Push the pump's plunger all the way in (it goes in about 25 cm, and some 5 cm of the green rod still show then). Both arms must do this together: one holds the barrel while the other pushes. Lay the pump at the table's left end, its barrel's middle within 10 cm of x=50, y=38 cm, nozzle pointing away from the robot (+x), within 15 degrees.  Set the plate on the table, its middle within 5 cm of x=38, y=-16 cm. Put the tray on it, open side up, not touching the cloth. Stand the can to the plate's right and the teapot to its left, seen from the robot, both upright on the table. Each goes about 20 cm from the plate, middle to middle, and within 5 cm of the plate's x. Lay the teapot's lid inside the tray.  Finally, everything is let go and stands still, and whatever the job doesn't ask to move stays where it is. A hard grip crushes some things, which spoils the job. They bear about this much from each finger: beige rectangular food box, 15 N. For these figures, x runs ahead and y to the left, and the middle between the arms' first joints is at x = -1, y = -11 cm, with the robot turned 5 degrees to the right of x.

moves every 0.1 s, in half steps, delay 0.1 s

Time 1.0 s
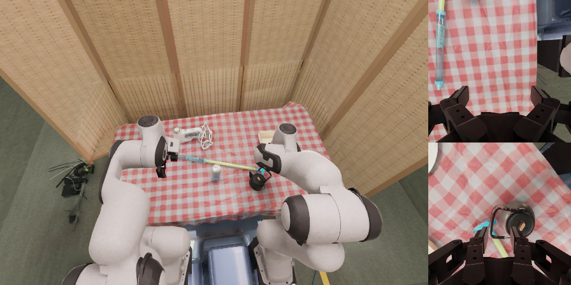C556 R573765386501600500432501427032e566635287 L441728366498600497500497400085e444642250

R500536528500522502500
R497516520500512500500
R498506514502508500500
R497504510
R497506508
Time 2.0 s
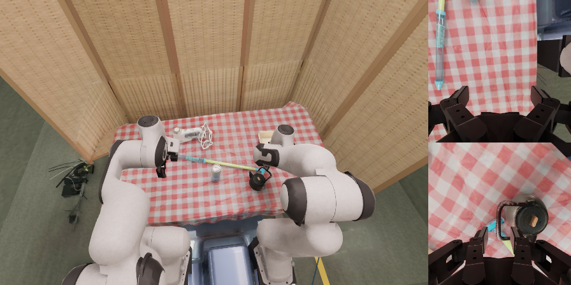C556 R573770389500600500425500434032e567635297 L441728366498600497500497400085e444642250

hold
hold
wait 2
R500520500500502500500
R502540502500504500500
R502560502498506500500
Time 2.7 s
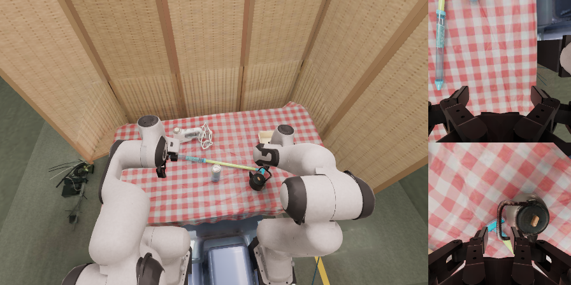C556 R573771390500600501425501434032e568635299 L441728366498600497500497400085e444642250

R504574499
R504574497
R504568497
R504554497
R504542499
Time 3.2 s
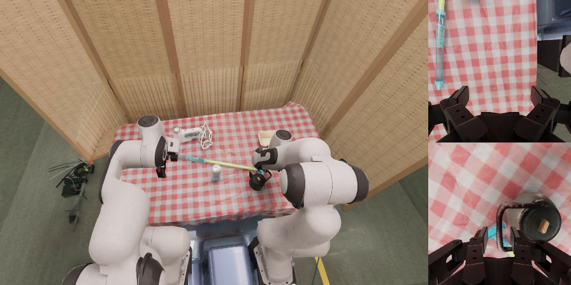C556 R573783390499600500423499437032e569637309 L441728366498600497500497400085e444642250

R504524499
R506512501
R506504501
R506500501
R506500501
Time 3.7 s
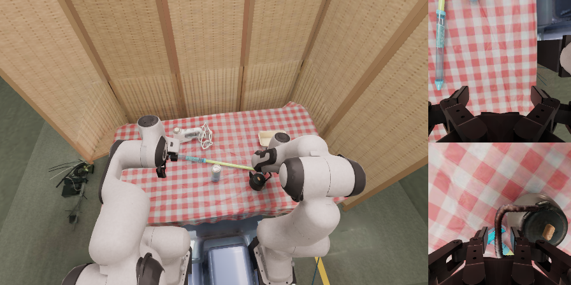C556 R573786390499600500423499437032e570638313 L441728366498600497500497400085e444642250

R506500501
R506500501
R504500501
hold
hold
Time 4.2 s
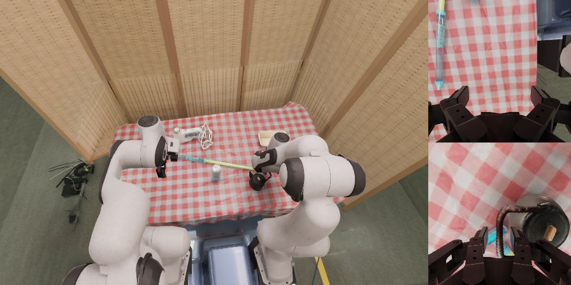C556 R573786390500600500423500436032e570638313 L441728366498600497500497400085e444642250

hold
R502500500500502500468 L476500501500500500471
R502500500500502500468 L451500502502500498471
R502500500500502500472 L409500505502500498474
R500500500500500500481 L372500506504502499483
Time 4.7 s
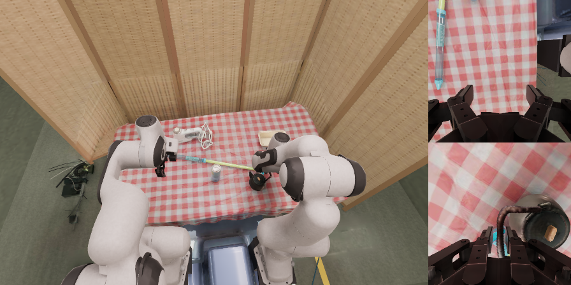C556 R574786390500600500423500436010e570638313 L437728366499600497501497400064e444642250

R500500500500500500490 L372500506504502499492
R498500500500500500491 L386502506
R498478500500500500491 L429504507
R498458500 L463504509
R496420498 L483506510
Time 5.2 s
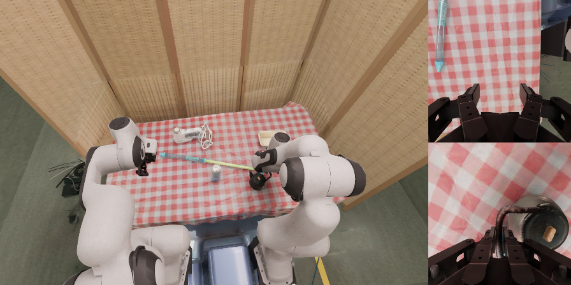C556 R574786390500600500423500436009e570638311 L420728366502600500502500400056e444642250

R491384493 L489504509
R453364474500492500491 L489504507
R413360455502484502491 L489504505
R369368433502476502491 L491504505
R345382416499472504491 L494502503
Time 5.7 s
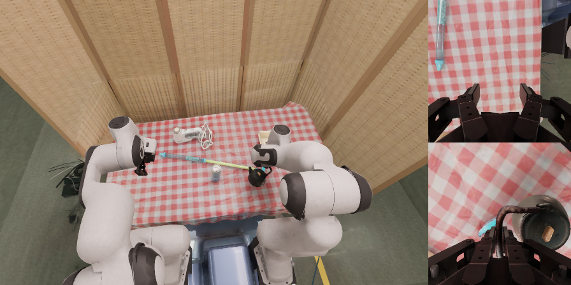C556 R566768390501600500426501433009e567636296 L419728367500600499500499400056e444642252

R336398411500470502491
R336410413500470502491
R332426428500470502491
R328440440498470502491
R322456459498468502491
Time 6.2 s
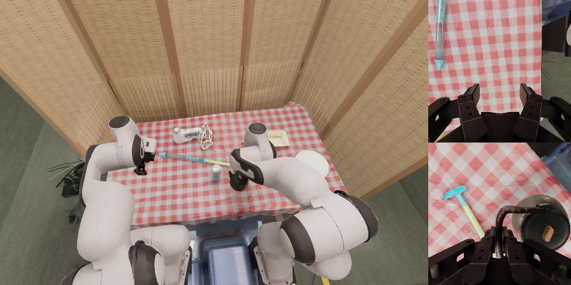C556 R534754379501600502441502419009e563635279 L418728367500600499500499400056e444641253

R317470477496468503491
R313488496494468503491
R311506510492468503491
R315530527490468503491
R319548544490468501491
